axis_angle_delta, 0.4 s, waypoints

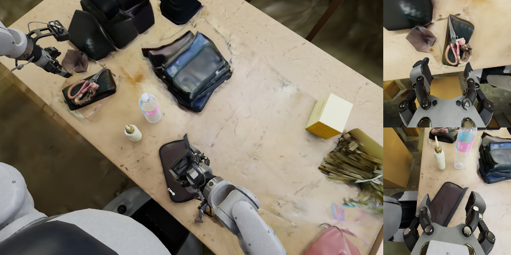R 291 102 145, 2 85 -52, 100 -4 -1, 92. L 248 634 167, 26 -2 -97, -11 -99 -1, 77. Camera 240 11 891, 20 18 -96, 67 -74 0

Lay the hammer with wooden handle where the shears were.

right position: -2.3 -11.7 -0.6; rotation: -0.92 -0.07 0.38 23.2; gripper: 9.2
left position: 0.0 0.0 0.0; gripper: 7.8
